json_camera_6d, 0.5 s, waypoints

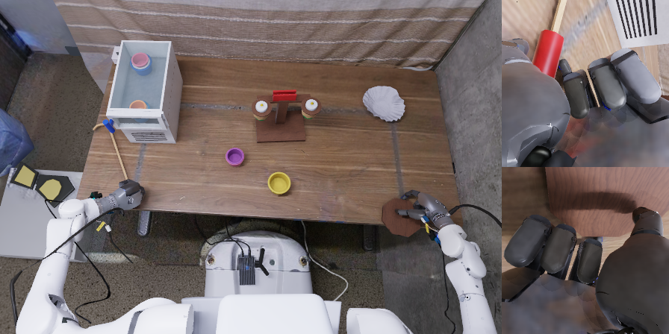R 571 148 1247, -42 24 87, -62 63 -47, 54, tips -54 -133 234, -55 -198 235, -22 -142 136, 2 -144 130, 17 -149 127. L -461 86 1260, -39 -41 83, 89 -39 22, 46, tips -76 142 216, -75 196 217, -40 149 120, -16 154 117, 1 158 112. Camera 1221, 1 -38 -93
{"right": {"position": [0.571, 0.148, 1.247], "rotation": [0.664, 0.738, 0.122, -0.616, 0.632, -0.470], "gripper": 0.054, "thumb": [-0.054, -0.133, 0.234], "index": [-0.055, -0.198, 0.235], "middle": [-0.022, -0.142, 0.136], "ring": [0.002, -0.144, 0.130], "little": [0.017, -0.149, 0.127]}, "left": {"position": [-0.461, 0.086, 1.260], "rotation": [-0.231, -0.825, -0.516, 0.893, -0.390, 0.224], "gripper": 0.046, "thumb": [-0.076, 0.142, 0.216], "index": [-0.075, 0.196, 0.217], "middle": [-0.040, 0.149, 0.120], "ring": [-0.016, 0.154, 0.117], "little": [0.001, 0.158, 0.112]}}

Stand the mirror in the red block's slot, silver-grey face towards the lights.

{"right": {"position": [0.572, 0.131, 1.212], "rotation": [0.654, 0.747, 0.117, -0.623, 0.620, -0.477], "gripper": 0.053, "thumb": [-0.054, -0.133, 0.234], "index": [-0.055, -0.198, 0.235], "middle": [-0.022, -0.142, 0.136], "ring": [0.002, -0.144, 0.130], "little": [0.017, -0.149, 0.127]}, "left": {"position": [-0.454, 0.075, 1.210], "rotation": [-0.231, -0.825, -0.515, 0.893, -0.390, 0.223], "gripper": 0.048, "thumb": [-0.076, 0.142, 0.216], "index": [-0.074, 0.196, 0.217], "middle": [-0.040, 0.149, 0.120], "ring": [-0.016, 0.154, 0.117], "little": [0.001, 0.158, 0.112]}}
